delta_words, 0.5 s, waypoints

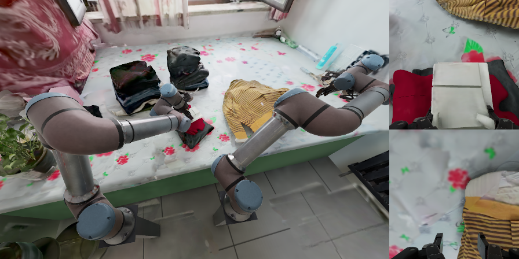R 858 621 774, 6 92 38, -98 13 -17, 51. L -42 717 677, 30 91 28, 54 8 -84, 68. Camera 844, 0 79 61, 100 0 0

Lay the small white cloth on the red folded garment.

R right 0 close 1 L left 1 down 30 tipaway 0 open 19
